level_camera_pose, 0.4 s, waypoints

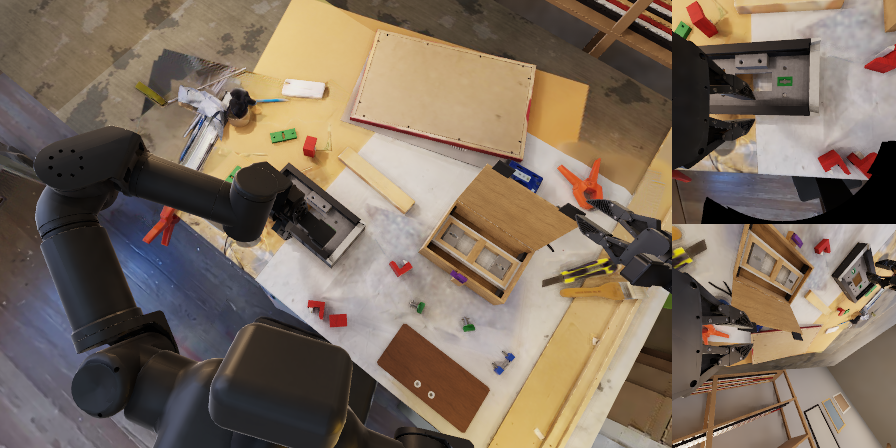R 519 679 239, -29 57 77, 30 -71 64, 31. L -101 899 262, -1 100 0, -64 0 -77, 39. Camera 957, 1 96 29, 100 -1 0
R630670310471557577530429564031 L475725315499600500436500423039

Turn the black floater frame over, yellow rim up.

R630670310471558577530429564030 L475727316499600500436500423033
